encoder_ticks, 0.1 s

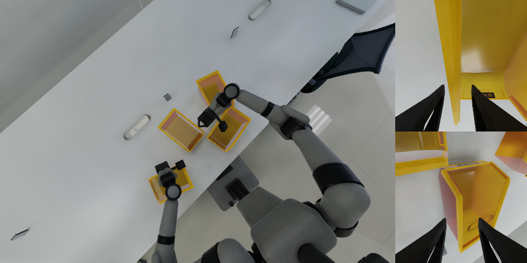R joints -40 23 -33 -75 -78 -76 -25, 476 -25 170, -3 54 -84, -23 81 53, 44. L joints -17 71 -40 -129 -48 34 -81, 379 299 112, 4 25 -97, -98 17 1, 37. Camera 378 74 965, 9 -7 -99, -58 -81 0
1597,2314,1672,1189,1157,1189,1760,44,1856,2857,1594,576,1507,2434,1126,37

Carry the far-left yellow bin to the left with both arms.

1584,2317,1655,1187,1179,1198,1732,45,1830,2886,1596,520,1522,2455,1092,45
